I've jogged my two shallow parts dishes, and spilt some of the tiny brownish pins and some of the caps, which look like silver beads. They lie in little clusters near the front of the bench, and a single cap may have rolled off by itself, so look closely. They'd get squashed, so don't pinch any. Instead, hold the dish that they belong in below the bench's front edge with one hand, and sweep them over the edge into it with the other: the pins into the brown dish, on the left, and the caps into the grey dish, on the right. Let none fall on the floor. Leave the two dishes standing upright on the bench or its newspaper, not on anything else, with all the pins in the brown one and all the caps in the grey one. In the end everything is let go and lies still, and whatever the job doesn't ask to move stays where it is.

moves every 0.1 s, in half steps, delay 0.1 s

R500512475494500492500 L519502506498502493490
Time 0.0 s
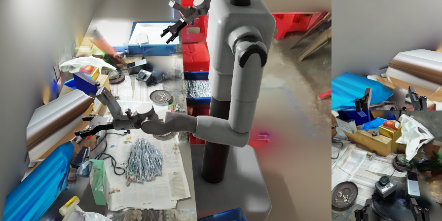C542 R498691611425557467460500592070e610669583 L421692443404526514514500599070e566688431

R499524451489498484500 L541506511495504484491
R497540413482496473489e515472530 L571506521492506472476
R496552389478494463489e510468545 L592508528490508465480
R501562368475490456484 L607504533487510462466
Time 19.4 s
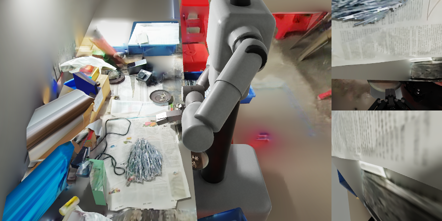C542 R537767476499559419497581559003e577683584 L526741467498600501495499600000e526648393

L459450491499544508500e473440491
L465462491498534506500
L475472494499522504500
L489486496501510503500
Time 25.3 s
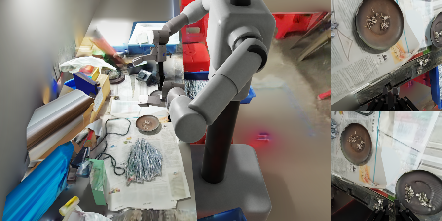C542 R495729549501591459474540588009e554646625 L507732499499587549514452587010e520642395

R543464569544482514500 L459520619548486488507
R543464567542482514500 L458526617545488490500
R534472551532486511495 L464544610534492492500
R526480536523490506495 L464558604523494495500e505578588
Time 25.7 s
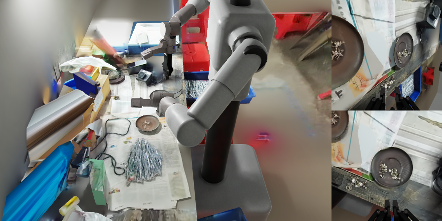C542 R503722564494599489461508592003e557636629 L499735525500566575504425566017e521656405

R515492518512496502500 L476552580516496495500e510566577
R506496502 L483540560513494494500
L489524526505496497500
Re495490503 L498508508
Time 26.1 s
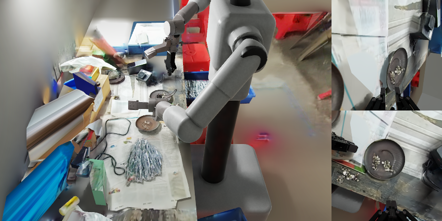C542 R506721567493600496458500591000e558634630 L494743540499557582499418557017e521666418

Re495490503
hold
hold
hold
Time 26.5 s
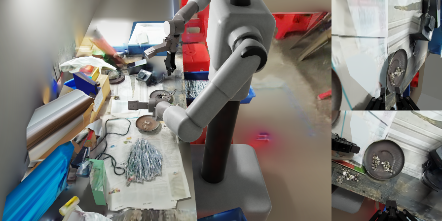C542 R506720567492600496458500591000e557633630 L494743540499556583499417556017e521667419

hold
hold
hold
hold
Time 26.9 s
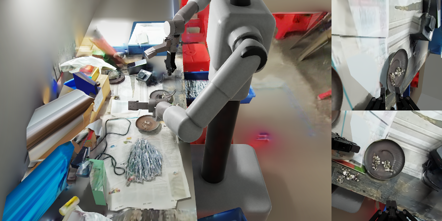C542 R506720567493600496458500591000e557633630 L494743540499556583499417556017e521667420

L499514515
L499526527
L504526533
L506522527
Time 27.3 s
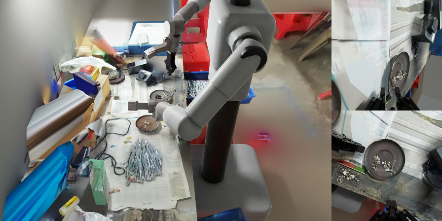C542 R506720567493600496458500591000e557633630 L493746543499556583499417556017e521668423

L504512527
L503504528
L503502518500502500494
L503506505500502500494
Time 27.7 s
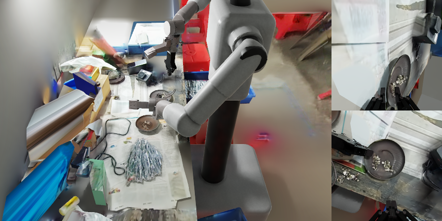C542 R506720567493600496458500591000e557633630 L493749548499556583499417556016e521670428

L503508499500500500492
L502508501500500500495
L504506501500502500490
L504506499500502500493
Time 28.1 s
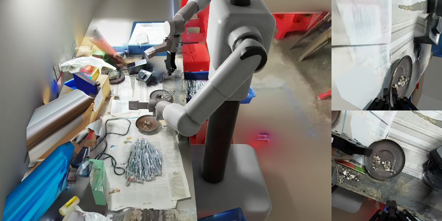C542 R506720567493600496458500591000e557633630 L493750548499556583499417556005e521670429

L503506499
L503506497
L503502497
L503496497
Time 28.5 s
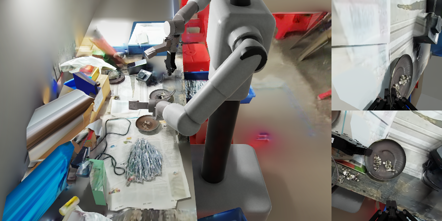C542 R506720567493600496458500591000e557633630 L493750548499556583500417556003e521670429

L503484497
L501474498
L497470501
L497470503e504500489
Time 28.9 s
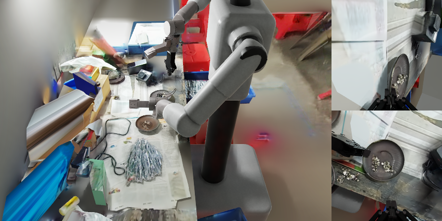C542 R506720567493600496458500591000e557633630 L494747548500557582500418557002e521669427

L499480504e506502494
L501490503
hold
hold
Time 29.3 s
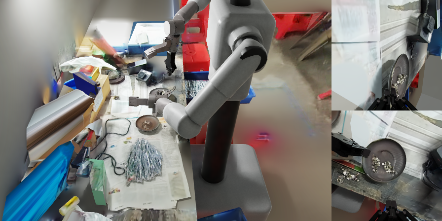C542 R506720567493600496458500591000e557633630 L493744548499556583500417556002e521669425

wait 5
L527498490500502500498
L552498477500506500498
L588500462498510499498
L609500451498512499498
L624498448499514497498
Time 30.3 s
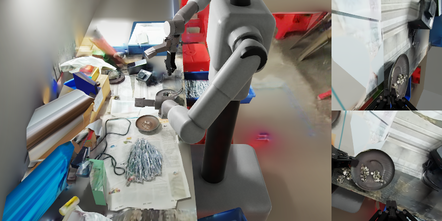C542 R506720567493600496458500591000e557633630 L505743542503557582503418557002e525669418

L623498446499514497498e552502437
L622496448501514498498e555500440
L622496449501514498498
L605500455501512498498
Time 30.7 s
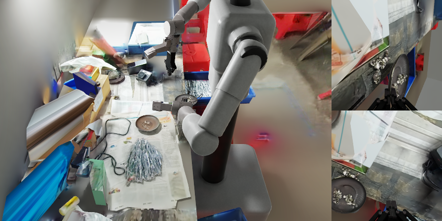C542 R506720567493600496458500591000e557632630 L529743532511557581509418557002e533668407

L590502462501510498498
Re495490503 L554532478
Re493488502 L528560490498502499498
R499506477502506501500 L508582494497500503498e521530526
